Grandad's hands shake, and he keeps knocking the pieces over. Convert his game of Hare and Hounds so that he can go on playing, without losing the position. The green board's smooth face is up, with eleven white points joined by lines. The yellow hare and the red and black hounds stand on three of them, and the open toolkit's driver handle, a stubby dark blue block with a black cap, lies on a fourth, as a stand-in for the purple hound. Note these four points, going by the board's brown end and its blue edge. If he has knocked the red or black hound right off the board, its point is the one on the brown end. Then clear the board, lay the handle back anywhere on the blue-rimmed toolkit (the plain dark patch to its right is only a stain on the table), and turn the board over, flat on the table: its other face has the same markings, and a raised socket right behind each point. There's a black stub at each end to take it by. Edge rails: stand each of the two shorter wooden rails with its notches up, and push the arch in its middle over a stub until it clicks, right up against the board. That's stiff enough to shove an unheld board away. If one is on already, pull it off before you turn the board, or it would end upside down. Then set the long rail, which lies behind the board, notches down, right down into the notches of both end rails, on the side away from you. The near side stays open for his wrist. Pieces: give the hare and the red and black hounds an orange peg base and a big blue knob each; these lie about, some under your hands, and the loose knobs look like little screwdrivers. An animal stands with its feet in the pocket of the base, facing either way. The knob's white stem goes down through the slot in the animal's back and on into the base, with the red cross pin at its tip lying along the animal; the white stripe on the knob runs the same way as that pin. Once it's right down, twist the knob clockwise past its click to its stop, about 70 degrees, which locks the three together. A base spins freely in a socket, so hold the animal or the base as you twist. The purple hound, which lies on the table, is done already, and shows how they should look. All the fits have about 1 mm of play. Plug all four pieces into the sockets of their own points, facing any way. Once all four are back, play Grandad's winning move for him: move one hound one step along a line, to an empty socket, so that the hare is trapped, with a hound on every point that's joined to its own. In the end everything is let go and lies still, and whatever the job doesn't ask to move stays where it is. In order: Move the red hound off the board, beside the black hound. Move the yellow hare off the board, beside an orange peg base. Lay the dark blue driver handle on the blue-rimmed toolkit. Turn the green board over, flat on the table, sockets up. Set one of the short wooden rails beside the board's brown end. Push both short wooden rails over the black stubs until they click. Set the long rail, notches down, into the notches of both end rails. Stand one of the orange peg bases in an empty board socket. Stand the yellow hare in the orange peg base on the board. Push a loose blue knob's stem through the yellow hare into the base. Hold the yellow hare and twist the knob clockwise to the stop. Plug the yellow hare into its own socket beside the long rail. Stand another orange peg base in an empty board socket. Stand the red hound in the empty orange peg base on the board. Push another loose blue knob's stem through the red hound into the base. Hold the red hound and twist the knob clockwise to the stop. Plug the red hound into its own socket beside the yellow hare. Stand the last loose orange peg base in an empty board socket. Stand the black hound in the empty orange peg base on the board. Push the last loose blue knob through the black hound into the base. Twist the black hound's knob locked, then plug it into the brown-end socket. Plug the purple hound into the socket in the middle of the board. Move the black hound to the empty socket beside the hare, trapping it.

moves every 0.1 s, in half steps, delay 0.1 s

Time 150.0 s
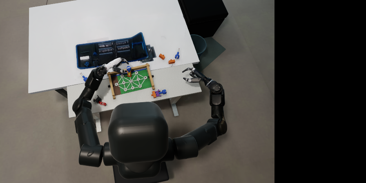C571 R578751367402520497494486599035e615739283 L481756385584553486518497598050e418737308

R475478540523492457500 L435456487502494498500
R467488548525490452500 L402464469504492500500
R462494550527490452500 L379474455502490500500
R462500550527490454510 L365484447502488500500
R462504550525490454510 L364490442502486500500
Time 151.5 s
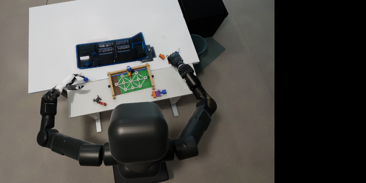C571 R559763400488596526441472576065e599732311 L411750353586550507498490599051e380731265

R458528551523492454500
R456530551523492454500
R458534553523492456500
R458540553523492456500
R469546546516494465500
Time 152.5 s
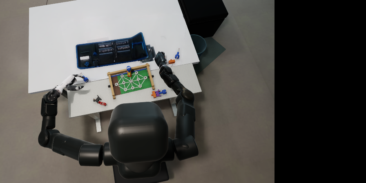C571 R549781418536578552424493564065e572735322 L411751354586550509497488599051e381733265

R500492504
R502492504
R502494504
R500496502
hold
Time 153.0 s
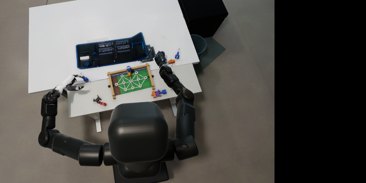C571 R549780419536577552424492564065e572735322 L411751353586550508497489599051e381733265

hold
hold
R506518504
R509536511
R508536507
R498524504
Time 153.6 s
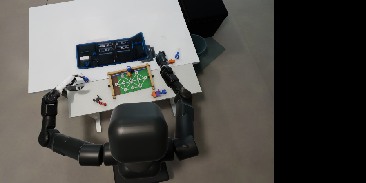C571 R552784420537577552424493565065e569736323 L411751353586550508497489599051e381733265

R492510503500500504489
R492504501500500502489
R490500501500500502460
R492500503500500502460
R494500502500500502460
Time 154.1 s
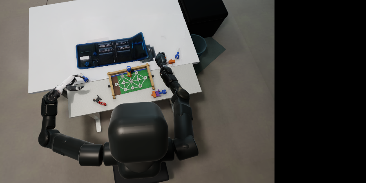C571 R551786420537577552424493564045e565736323 L411751353586550508497489599051e381733265

R494500502500500502460
R496500500500500502460
hold
hold
hold
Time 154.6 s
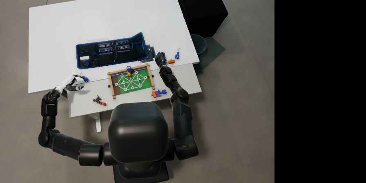C571 R551786421537577552424493564045e565736324 L411751353586550508497489599051e381733265

hold
R498486494496500502490
R499472488494500502490
R488462467487496507490
R481460451479496513490
R461462425469492520490
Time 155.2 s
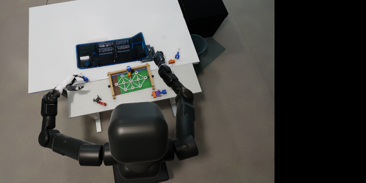C571 R544779415530584546423493563045e573734323 L411751353586550508497489599051e381733265

R444462410462492525490
R430466405460490527490
R424472407458490529490
R420478410456492529490
R420480414458494529490
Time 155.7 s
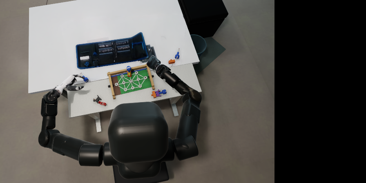C571 R527772392503599510421497561045e580733321 L411751353586550508497489599051e381733265

R415484418458496529490
R407488419458496531490
R407492423458498531490
R407496423458498533490
R405504423456498533490
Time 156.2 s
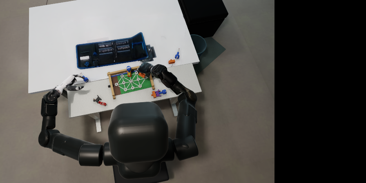C571 R508768374479595476421498561045e574736321 L411751353586550508497489599051e381733265

R405508423456498533490
R405514429458500533490
R404520433458500533490e451532485
R425532449466500524490e461526485
R450540466479500515490
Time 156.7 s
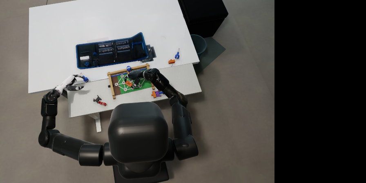C571 R485770357454570445421497561045e563743319 L411751353586550508497489599051e381733265

R473528480489500509490
R489514489
R496502496
R498500500
hold
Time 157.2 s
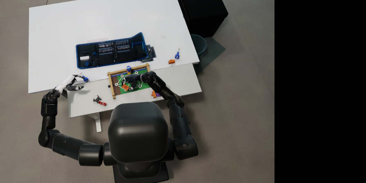C571 R481775354451563440421497562045e560746317 L411751353586550508497489599051e381733265

R494500494500498498490
R491502489498498494490
R493514491
R496524496500500498490
R500520498
R502510498
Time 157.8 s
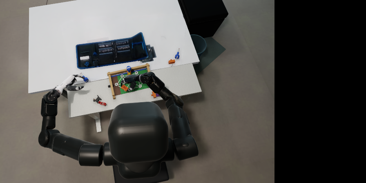C571 R479776353451563440421499562045e558746316 L411751353586550508497489599051e381733265

R502506498
R502504500
R502504500
R502504500
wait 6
R500498500498500498490
R500506498
R500514498
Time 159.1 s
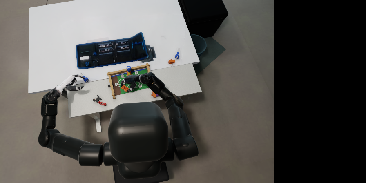C571 R479777353452564440421499562045e558747316 L411751353586550508497489599051e381733265

R500512500
R498508502
R498510502
R498516498
R498512498
